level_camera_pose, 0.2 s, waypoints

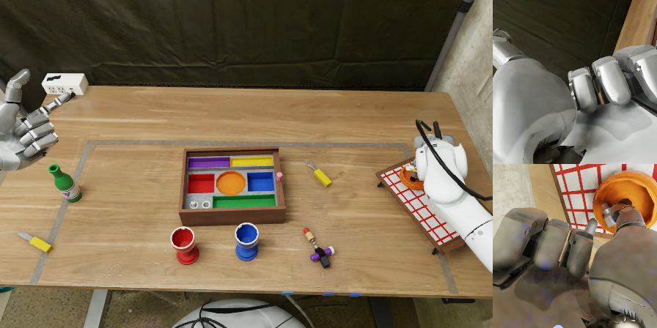R 473 795 567, 33 94 -13, -58 9 -81, 23, tips -62 -148 226, -59 -180 227, -31 -147 129, -10 -149 125, 9 -156 118. L -355 447 497, 75 -40 53, 15 88 45, 95, tips -64 112 217, -67 226 217, -20 150 122, 1 151 118, 20 157 110. Camera 889, 0 80 59, 100 0 0
R618699392533594487442509419023t500500500i500500500m500500500r500500500l500500500 L411612374575460553515588545095t500500500i500500500m500500500r500500500l500500500

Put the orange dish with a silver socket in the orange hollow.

R618696392533594487442509419026
